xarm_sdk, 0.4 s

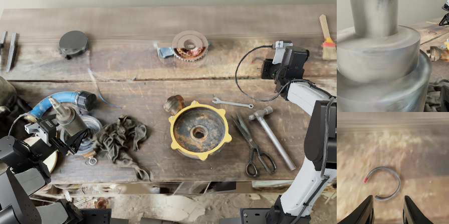R 544 -359 76, 79 -3 -61, -4 -100 0, 32. L 285 315 139, 75 -66 -7, -66 -75 2, 90. Camera -3 9 870, 40 1 -92, 0 -100 -2
right.set_servo_cartesian([543.8, -358.7, 75.7, -179.6, -52.3, -2.6])
right.set_gripper_position(273)
left.set_servo_cartesian([285.3, 315.1, 139.2, 162.8, -85.7, -24.1])
left.set_gripper_position(779)

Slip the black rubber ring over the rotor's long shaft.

right.set_servo_cartesian([543.6, -358.7, 75.5, -179.5, -52.2, -2.6])
right.set_gripper_position(260)
left.set_servo_cartesian([268.4, 330.8, 149.5, 166.5, -83.5, -16.4])
